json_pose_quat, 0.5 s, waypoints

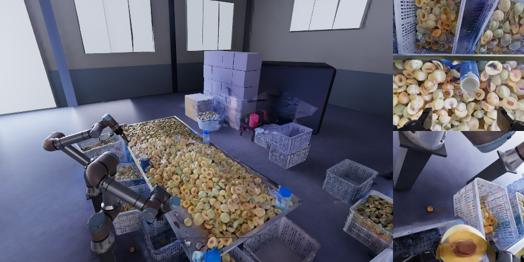R 373 -361 547, -26 63 -74, 26 78 57, 64. L 371 369 813, 48 0 -88, -1 100 -1, 88. Camera 106 -1429 1685, 45 79 -41, 87 -50 0
{"right": {"position": [0.373, -0.361, 0.547], "rotation": [0.168, -0.082, -0.928, -0.322], "gripper": 0.064}, "left": {"position": [0.371, 0.369, 0.813], "rotation": [0.249, -0.006, 0.969, -0.003], "gripper": 0.088}}

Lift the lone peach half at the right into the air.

{"right": {"position": [0.272, -0.189, 0.655], "rotation": [0.412, -0.301, -0.740, -0.438]}}
